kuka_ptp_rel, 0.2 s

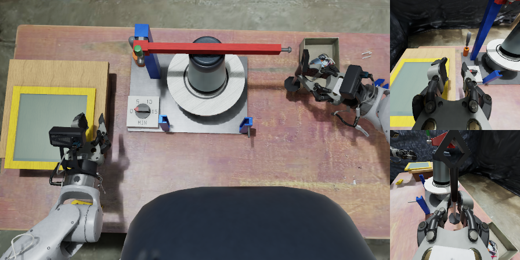R joints -37 -41 14 -50 -66 -46 -61, 486 -232 206, 38 92 -1, 92 -38 5, 15. L joints 115 -42 -66 -123 50 38 12, 360 270 208, 97 0 -26, 0 -100 0, 30. Camera 188 23 1067, 17 0 -98, 3 -100 0

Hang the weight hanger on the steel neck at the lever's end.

R: PTP_REL {A1 0.76, A2 -3.76, A3 0.58, A4 4.00, A5 1.13, A6 -2.40, A7 -1.90}
R: GRIP(0.0)
L: GRIP(31.5)
